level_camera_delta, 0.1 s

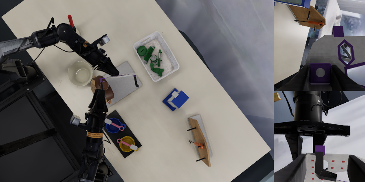R -130 798 28, 11 -7 99, 35 -93 -10, 44. L -83 846 108, 75 35 -57, 37 -93 -9, 22. Camera 1175, 0 100 4, 100 0 0

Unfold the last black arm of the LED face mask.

R504506471498502502501 L495499501507502496478
